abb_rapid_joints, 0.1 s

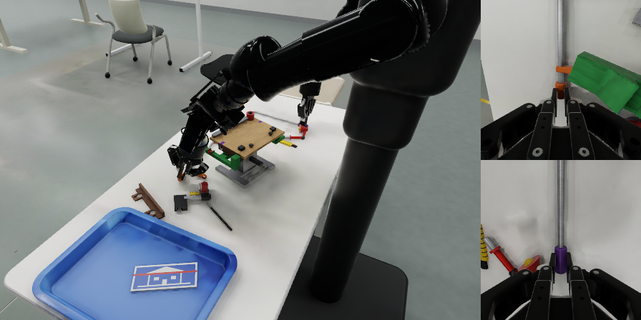R joints 49 -31 -18 59 -51 27 -8, 290 -279 21, -1 19 -98, -2 -98 -19, 16. L joints -60 -4 23 -26 -43 22 20, 483 218 24, 37 4 -93, -92 -12 -37, 12. Camera -76 807 677, 41 -69 -60, -86 -52 1
T_ROB_R: MoveAbsJ [49.1,-31.3,-17.9,59.3,-50.7,26.7,-8.3], vmax, fine, tool0;
T_ROB_R: g_MoveTo 16.2;
T_ROB_L: MoveAbsJ [-59.9,-3.9,22.8,-25.9,-42.5,22.1,20.1], vmax, fine, tool0;
T_ROB_L: g_MoveTo 12.2;

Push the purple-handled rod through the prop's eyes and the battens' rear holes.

T_ROB_R: MoveAbsJ [49.7,-32.8,-17.8,62.1,-50.3,26.1,-9.5], vmax, fine, tool0;
T_ROB_R: g_MoveTo 0.0;
T_ROB_L: MoveAbsJ [-61.2,-1.9,22.5,-30.1,-42.8,23.9,19.5], vmax, fine, tool0;
T_ROB_L: g_MoveTo 0.0;
